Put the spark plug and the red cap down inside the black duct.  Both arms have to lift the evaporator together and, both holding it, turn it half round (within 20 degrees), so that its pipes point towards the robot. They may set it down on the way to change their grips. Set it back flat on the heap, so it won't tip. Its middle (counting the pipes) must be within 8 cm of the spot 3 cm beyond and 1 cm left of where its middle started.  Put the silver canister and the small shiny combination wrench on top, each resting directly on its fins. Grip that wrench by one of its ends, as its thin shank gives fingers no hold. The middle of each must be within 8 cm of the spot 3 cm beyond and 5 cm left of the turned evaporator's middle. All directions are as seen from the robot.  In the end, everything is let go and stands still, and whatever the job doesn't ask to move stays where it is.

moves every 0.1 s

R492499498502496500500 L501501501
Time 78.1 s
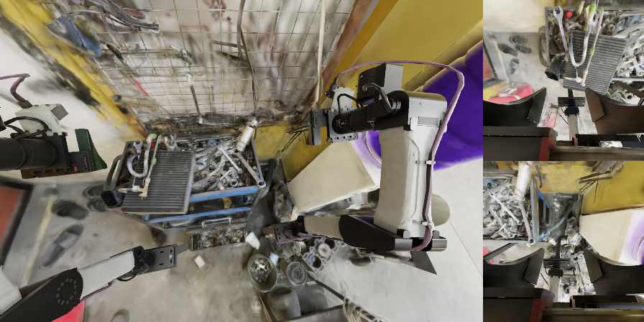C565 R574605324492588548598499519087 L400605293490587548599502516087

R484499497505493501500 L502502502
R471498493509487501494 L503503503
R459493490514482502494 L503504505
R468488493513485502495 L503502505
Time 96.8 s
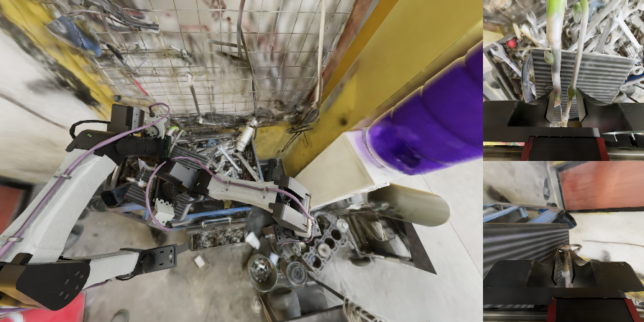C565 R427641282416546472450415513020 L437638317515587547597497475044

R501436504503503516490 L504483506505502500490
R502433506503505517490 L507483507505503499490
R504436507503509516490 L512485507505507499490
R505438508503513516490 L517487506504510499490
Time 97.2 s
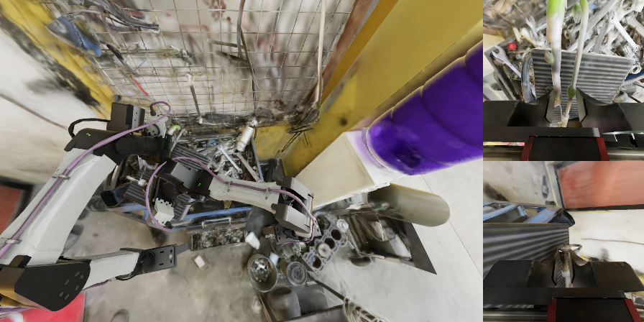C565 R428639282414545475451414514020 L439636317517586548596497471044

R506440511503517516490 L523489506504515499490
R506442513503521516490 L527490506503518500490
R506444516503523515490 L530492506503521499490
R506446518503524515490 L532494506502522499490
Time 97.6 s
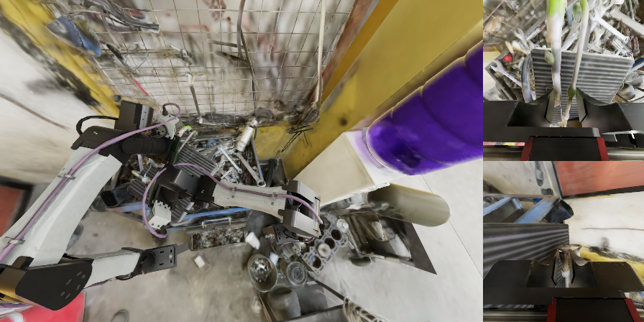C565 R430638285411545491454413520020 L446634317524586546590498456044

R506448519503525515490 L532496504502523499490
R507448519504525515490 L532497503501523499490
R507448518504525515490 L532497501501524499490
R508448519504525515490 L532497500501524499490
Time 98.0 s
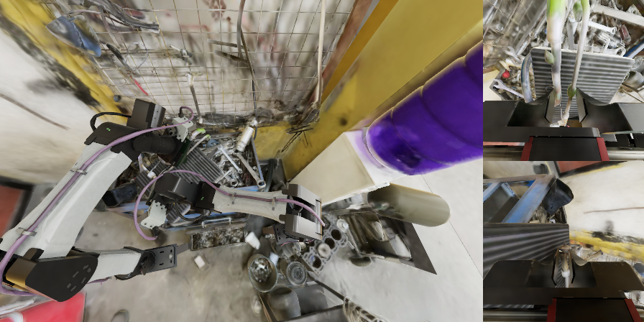C565 R432639289412546512459413528020 L455634316533586540578499437044

R508448519504525515490 L531497498501524498490
R508448519505525515490 L531497497500524498490
R507449519505525515490 L529498496500524498490
R506450520505526515490 L528499495499525498490
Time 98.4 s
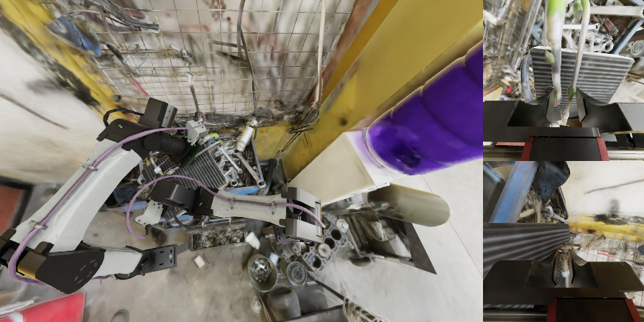C565 R435638293417545532466413535020 L463633315541585532562499422044

R504451520505525515490 L524500494499524498490
R502452520505524514490 L522501493499524498490
R499453518506521514490 L516502494499521499490
R498454516506519513490 L513503494498518499490
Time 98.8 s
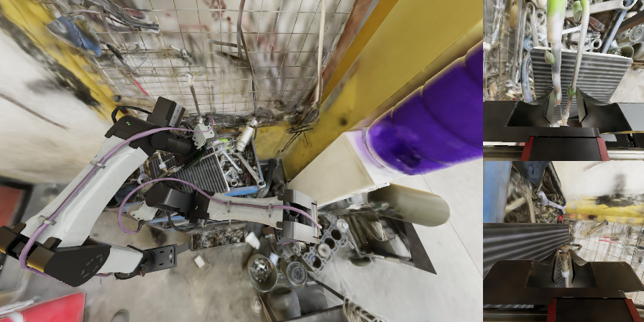C565 R437637297423544546472412539020 L468632313546585525548500412044

R498455512506515513490 L511504495498514499490
R497456510505512512490 L508505496498511499490
R497459507505509512490 L506507497497508498490
R496461506505507512490 L505509498497506499490
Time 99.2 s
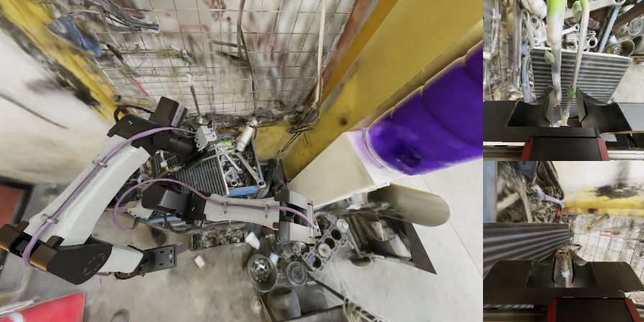C565 R437637299427543553476411540020 L470632312548585521539501408044

R496470505505506512490 L504517499497505499490
R495479505505505512490 L504525499497504499490
R495489505505505512490 L504534499497504499490
R495494505506504513490 L504537500497503499490
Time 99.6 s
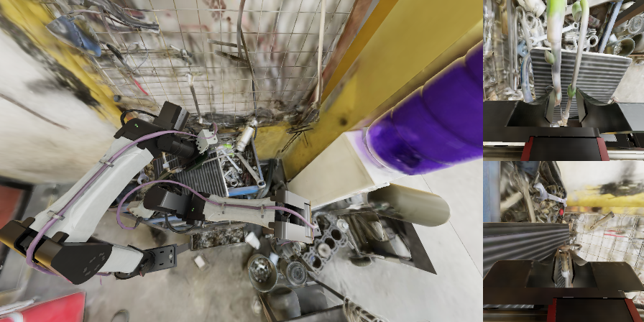C565 R437641299428544554477412541020 L471636312549585520538499408044

R494488505507504513490 L503530500498503499490
R493492504507502510490 L502528498498502499490
R493495503506501508490 L501526497498502499490
R493497503506501507490 L501525496497502499490
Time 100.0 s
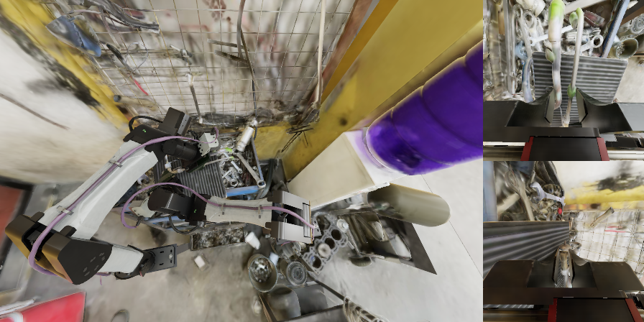C565 R438642300428539557484410541019 L471642313550584520538500407044

R492498502506500506490 L500522495497502500490
R492501502506500505490 L500524495496502500490
R492501502505500505490 L500524495496502501490
R492503501505499505490 L499526495496502501490
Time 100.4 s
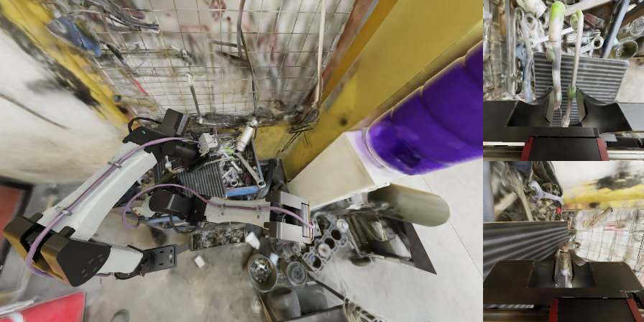C565 R438643300428537558485410540018 L471642314551583521538500407044

R492506500505499504490 L498527494496502502490
R491508500504498504490 L498529494495502502490
R491507499504498503490 L498528493495502503490
R492506498503498503490 L497527492494502503490
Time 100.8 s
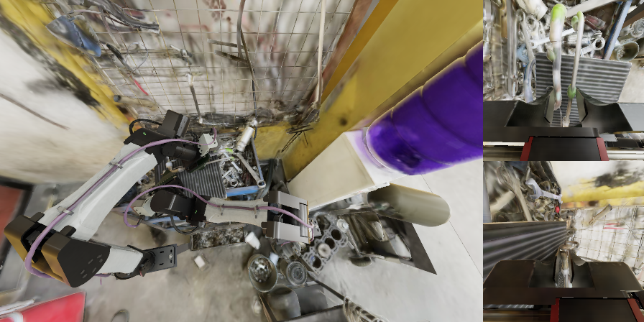C565 R438644301428535560488409539017 L472643315552582522538501407044

R492506498503497502490 L497526491494502503490
R491505497503497502490 L496525491494502503490
R491505497503497502490 L496525491494502504490
R492505497502496502490 L497524490494502504490
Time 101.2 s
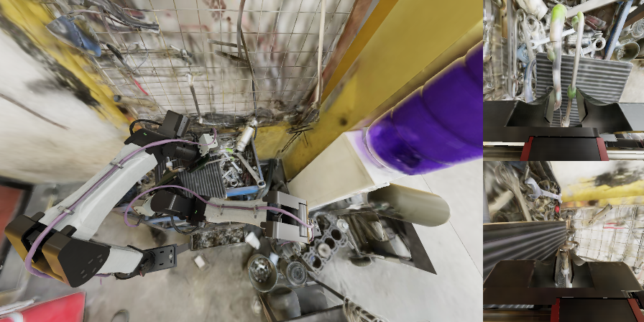C565 R438644301429535561488409539017 L472644315552582523538501407044

R492505497502496502490 L496524490494502504490
R491505497502496502490 L496524490494502504490
R491505497502496502490 L496524490494502504490
R491505496502496502490 L496524490494502504490
R491504496502496502490 L496524490494502504490
R491504496502496502490 L496523490494502504490
R491504496502496502490 L496522489493502504490
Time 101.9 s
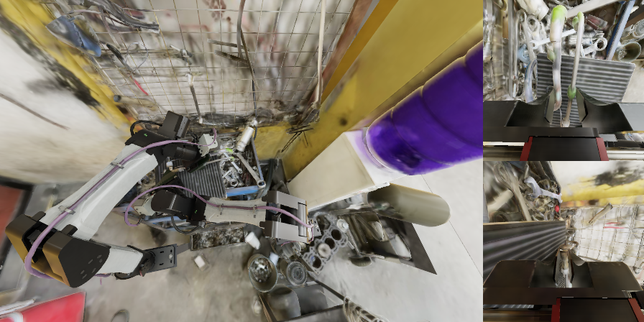C565 R438644302429535561488408538017 L472645315553582524538502407044

R491503495502496502490 L497521489493502504490
R491502495502496502490 L496520488493502504490
R492502495502496502490 L496519488493502504490
R492506495502496502490 L496518488493502504490
R492510495502496502490 L496516488493502504490
R493513496502496502490 L496515488493502504490
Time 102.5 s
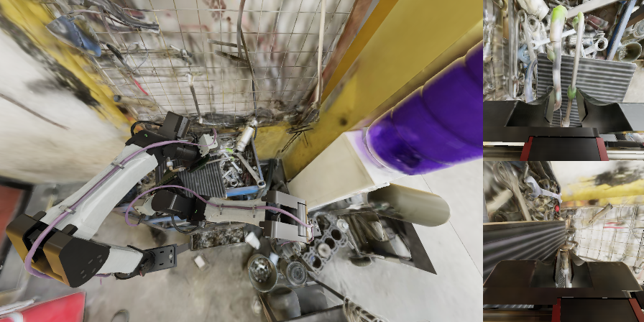C565 R438644302429534561488408538016 L472645316553582524538503407044

R493516496502496502490 L496514487492502504490
R493518496501496502490 L496514487492502504490
R494520496501496501490 L496513488493502504490
R494523497500497501490 L496512487493502504490
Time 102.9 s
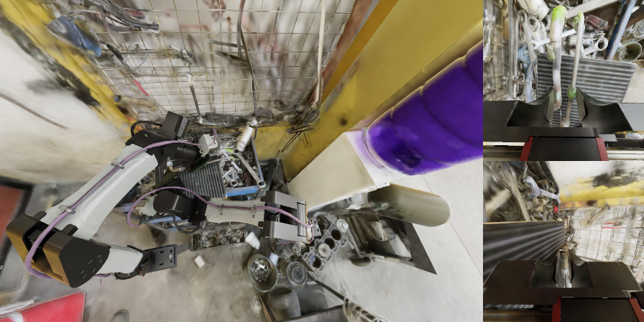C565 R438644302428532561489407535016 L472645316553582524538503407044

R494525497499497501490 L496511487493502504490
R494525497499497500490 L496511487493502504490
R494525497498497500490 L496511487492502504490
R495525496498496500490 L496511487492502504490
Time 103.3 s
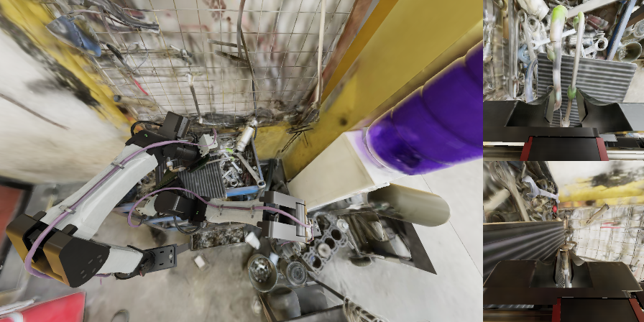C565 R438645302428531562490407534016 L472645316553582524538503407044

R495524496498496500490 L496511487492501504490
R495524496497496499490 L496511487492501504490
R495524496497496499490 L496511487492501504490
R495524496497496499490 L496511487492501504490
R495525496497496499490 L496511487492501504490
R495524496497496499490 L497511489493501503490
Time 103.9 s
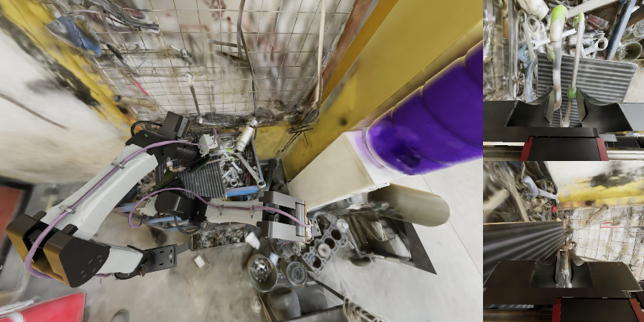C565 R438645302428530562490406534016 L472645316553582524538503407044

R495525496497496499490 L497510489493501503490
R495524496497496499490 L497510489494501503490
R494524496497496499490 L496510489494501503490
R494524496497496499490 L496510489494501503490
R494524496497496499490 L497509489494501503490
R494524496497496499490 L496510489494501503490
R494524496497496499490 L497510489494501503490
R494524496497496499490 L496510489494501503490
R494524496497496499490 L496510489494501503490
R494524496497496499490 L497510489494501503490
R494524496497496499490 L497510489494501503490
R494524496497496499490 L496510489494501503490
R494524496497496499490 L496509489494501503490
R494524496497496499490 L496510489494501503490
R494524496497496499490 L496510489494501503490
R494524496497496499490 L496510489494501503490
R495520496497497499514 L497505492496501502514
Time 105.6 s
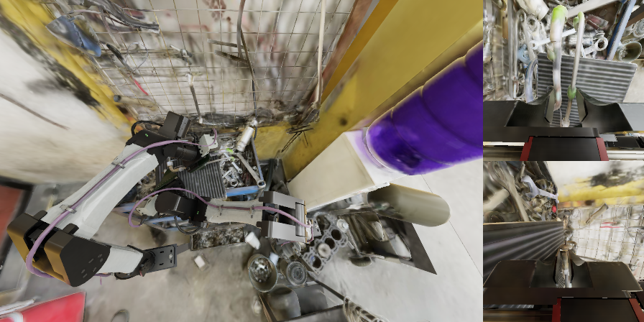C565 R438645302428530562491406534016 L472645316552582523537503407044

R496515497498497500500 L498501496498500501500
R496515497498497500528 L499501496498500501526
R496512497498497500517 L500500498499499500514
R496511497498497500510 L500499501499498500508
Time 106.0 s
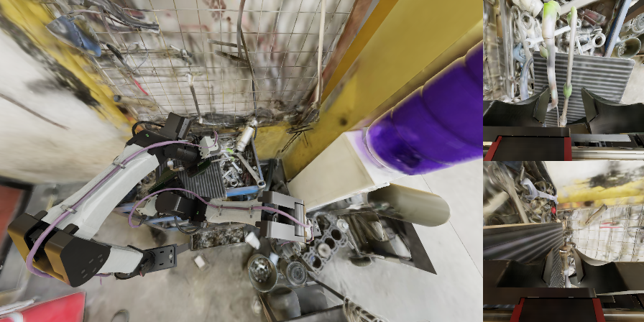C565 R437645302427528562492406534044 L472646314552583520535501406070

R498516497498498498500 L499499502
R499516498498498498500 L499499502
R499516498498498498500 L500498503
R500516497498498497500 L500497504
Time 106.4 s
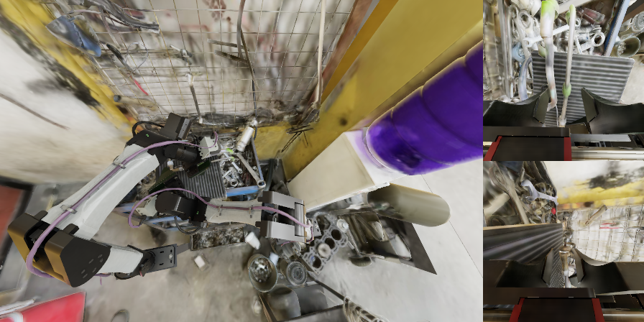C565 R437644302426528561492406534044 L471646313551584520535501406070

R501516497498498497500 L500496504
R508513491498499497500 L498486503
R516511485498498497500 L497477502
R525506478498499497500 L496466501501497499500
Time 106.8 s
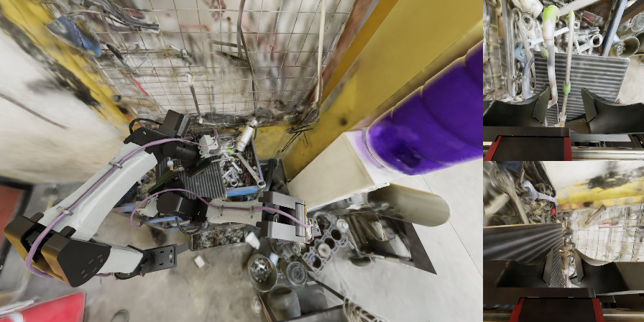C565 R438644300426527561493406534044 L472642313552583520534502406070

R532502472498499496500 L494462499501497499500
R534498478493499497500 L483466503500492501492
R535494488489500498500 L473471508499487503492
R534491499484501499507 L463479515498481505482
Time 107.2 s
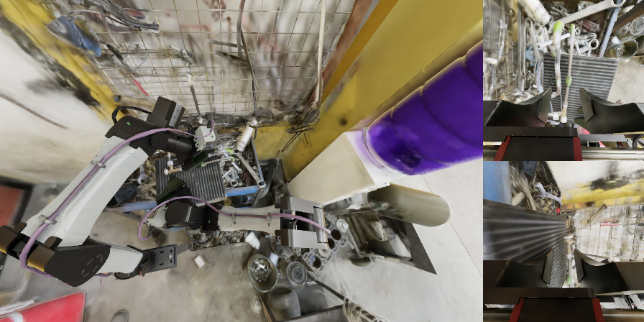C565 R446642293424531557492408539045 L469630315551583524537505407060

R531492502480499500507 L455485521497476507486
R525500502481498498500 L462495518496477506491
R527507506479498497500 L461499520495476507486
R528510505477497496500 L460499521495474507487
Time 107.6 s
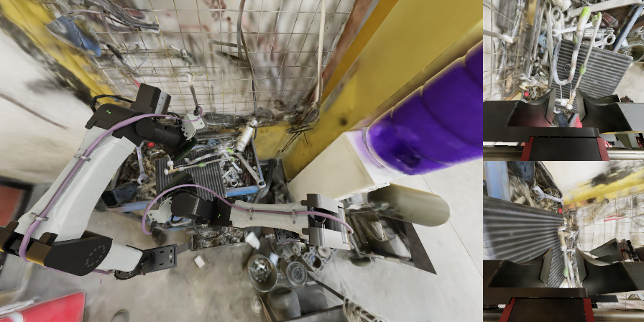C565 R451636294422537550495416553050 L459626320541586532551507414040

R525511502481497495500 L465497520497477505492
R527506500479496496508 L464502522497474506486
R528505499477495497508 L464506523497472506486
R531502501473495498509 L465514531498469507491
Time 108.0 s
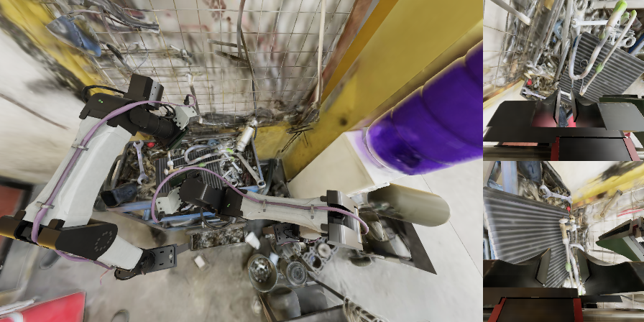C565 R457635296420545540493427568058 L450626327529588537566510425023

R533499503472495499505 L465521534498467508500
R530500500472494499507 L471529534499467508500
R527501497472493499500 L477533536501468508500
R520502494477493498500 L482527533503472506500
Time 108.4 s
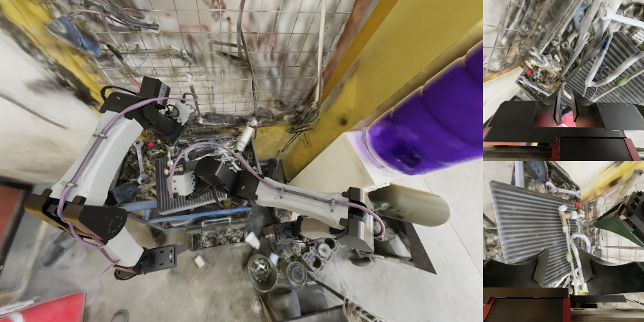C565 R465635299419552528492443582065 L444634332514592537579512440022

R518497495478493499500 L485530534504473506500
R518493496478493501500 L487532536505473506500
R518491498479494502500 L489532535505475505500
R520490500479495502500 L491535534506476505500
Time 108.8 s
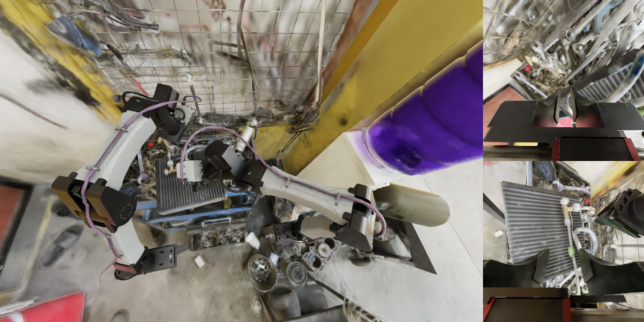C565 R470635302419556514489462592066 L441646339499594535589517457022

R519489499478494502500 L493535533507478505500
R517488498480494502500 L494530531507480504500
R520489500477493501500 L494535527507482503500
R522493501473492501500 L493540523506484503500
